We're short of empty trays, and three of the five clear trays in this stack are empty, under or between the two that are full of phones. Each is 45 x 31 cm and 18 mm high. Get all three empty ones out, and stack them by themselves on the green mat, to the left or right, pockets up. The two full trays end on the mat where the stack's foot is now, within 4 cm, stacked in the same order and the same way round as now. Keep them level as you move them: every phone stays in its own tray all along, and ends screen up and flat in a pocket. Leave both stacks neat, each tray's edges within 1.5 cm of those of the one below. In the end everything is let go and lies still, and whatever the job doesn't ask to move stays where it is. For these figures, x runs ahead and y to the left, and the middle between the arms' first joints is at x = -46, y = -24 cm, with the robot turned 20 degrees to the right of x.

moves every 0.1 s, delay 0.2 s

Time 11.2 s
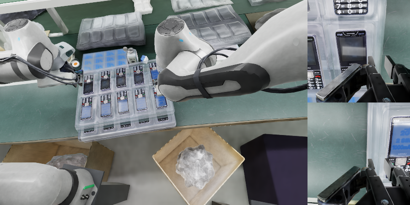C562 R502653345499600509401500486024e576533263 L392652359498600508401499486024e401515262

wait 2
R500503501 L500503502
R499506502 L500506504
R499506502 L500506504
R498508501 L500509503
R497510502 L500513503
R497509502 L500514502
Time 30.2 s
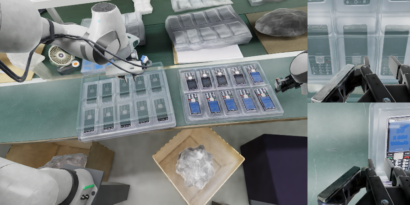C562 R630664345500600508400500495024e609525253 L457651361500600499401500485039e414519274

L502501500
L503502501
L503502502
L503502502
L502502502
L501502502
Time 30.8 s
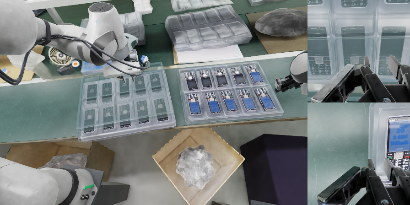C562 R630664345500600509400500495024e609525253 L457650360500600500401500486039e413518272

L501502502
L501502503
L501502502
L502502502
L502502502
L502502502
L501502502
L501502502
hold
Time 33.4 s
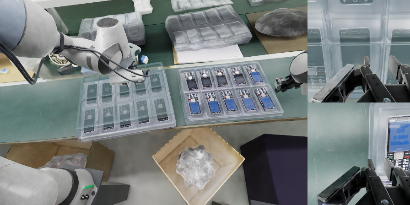C562 R630664345500600509400500495024e609525253 L458663361501600499401501486036e416522281

L497499496500499501481
L498499495
L498499495
L498499495
L498499495
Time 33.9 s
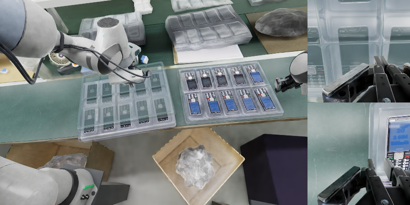C562 R630664345500600509400500495024e609525253 L457662361500600500401500486005e416522280

L498499496
L498499497
L499499499
L499490499
L499482500
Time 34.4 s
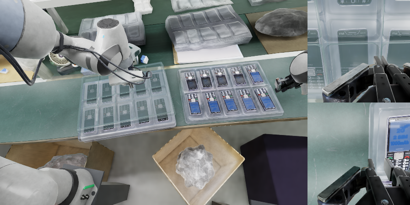C562 R630664345500600509400500495024e609525253 L457662360500600500401500485005e416521280

L499473500
L500466501
L501472501
L502480501
L503489501
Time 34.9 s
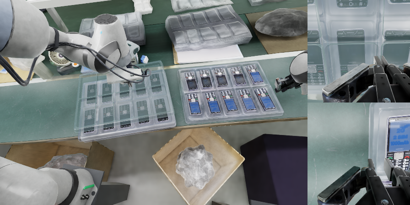C562 R630664345500600509400500495024e609525253 L456656359499600500401499485005e415520276

L504495501
L505497501
L505497502
L505497502
L504497503
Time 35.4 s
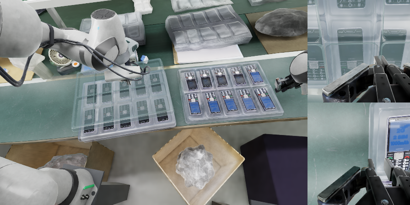C562 R630664345500600509400500495024e609525253 L456654359499600500401499485005e414519273

L503498503
L501499503
hold
hold
hold
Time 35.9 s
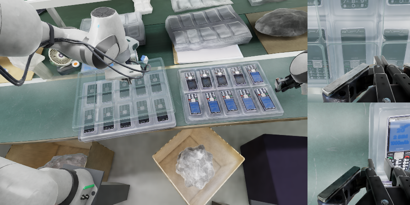C562 R630664346500600509400500495024e609525253 L457653359500600500401500486005e414519273

hold
hold
hold
hold
hold
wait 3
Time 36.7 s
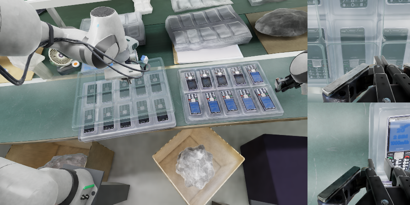C562 R630664346500600509400500495024e609525253 L456653359500600500401500486005e414519274

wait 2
L491501500
L482501501
L468500500
L457500499
L450499498
L447496497
L448493495
L449491494504500500496
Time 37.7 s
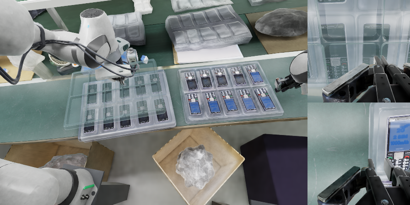C562 R630664346500600509400500495024e609525253 L445656361499600497401499486005e412519274

L450490493504501500496
L451490492504501499496
L451490492503501499496
L451491492503501499496
L451491492503501500496
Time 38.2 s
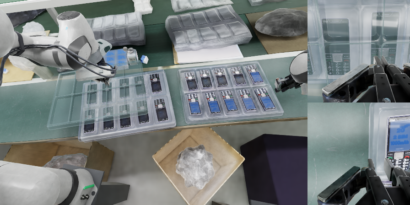C562 R630664346500600509400500495024e609525253 L424656361500600497401499487005e407517271

L452492492503501500496
L452492492504501500496
L452492492504501500496
L452492492504501500496
L452492492503501500496
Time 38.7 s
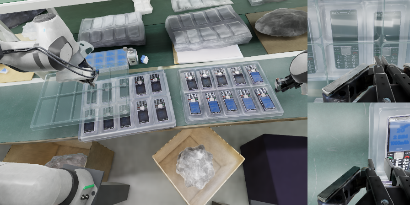C562 R630664346500600509400500495024e609525253 L405655360500600497401499488005e403517269

L452492492503501500496
L453492493503502500496
L453492493503502500496
L454492493503502500496
L454492495503501500496
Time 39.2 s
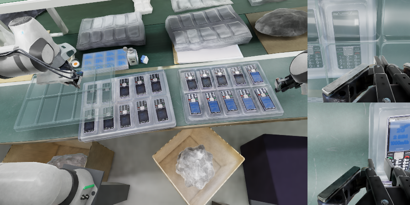C562 R630664346500600509400500495024e609525253 L386655358500600497400500490005e400516268

L454492496503501500496
L453492498503501500496
L453493499503501500496
L453495500
L453497500
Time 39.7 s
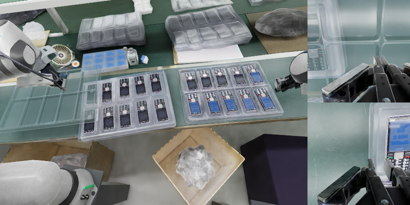C562 R630664346500600509400500495024e609525253 L368654355500600499400500492005e397517268

L452499501501501501496
L451501501
L450502502500502500496
L450502502
L450503502
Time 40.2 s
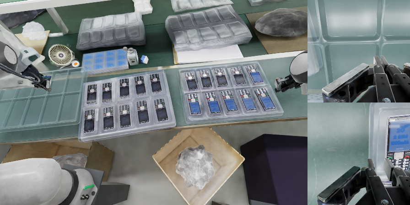C562 R630664346500600509400500495024e609525253 L352653354500600501400500493005e394517269

L449503501499501501496
L456514502
L463525502
L477536503
L485540504
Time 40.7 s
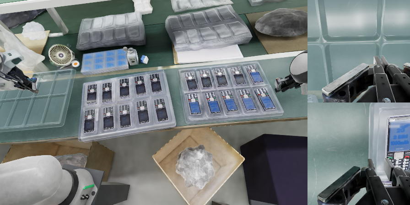C562 R630664346500600509400500495024e609525253 L335655353501600500400501495005e389520275

L491537505
L494530506
L495523506
L495517506
L494513505
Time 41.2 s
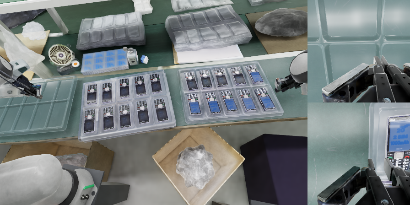C562 R630664346500600509400500495024e609525253 L332669353501600498400501495005e386525285

L494510505
L494509505
L495509505
L495510504
L495509504
